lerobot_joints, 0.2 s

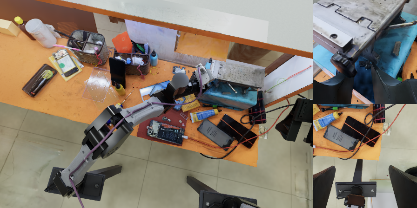R joints -12 84 111 -86 -6 -9, 275 -356 326, 51 0 -86, -1 -100 0, 87. L joints -41 143 101 37 19 2, 477 -183 109, 49 -87 -8, -87 -49 0, 26. Camera 154 1 774, 28 4 -96, 15 -99 0
{"right_j1.pos": -11.5, "right_j2.pos": 84.3, "right_j3.pos": 111.0, "right_j4.pos": -86.4, "right_j5.pos": -5.6, "right_j6.pos": -9.4, "right_grip.pos": 100, "left_j1.pos": -41.3, "left_j2.pos": 143.4, "left_j3.pos": 101.1, "left_j4.pos": 37.2, "left_j5.pos": 19.3, "left_j6.pos": 2.0, "left_grip.pos": 29}

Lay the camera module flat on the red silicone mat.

{"right_j1.pos": -11.5, "right_j2.pos": 84.3, "right_j3.pos": 111.0, "right_j4.pos": -86.4, "right_j5.pos": -5.6, "right_j6.pos": -9.4, "right_grip.pos": 100, "left_j1.pos": -41.7, "left_j2.pos": 144.0, "left_j3.pos": 101.8, "left_j4.pos": 37.0, "left_j5.pos": 18.8, "left_j6.pos": 1.9, "left_grip.pos": 30}
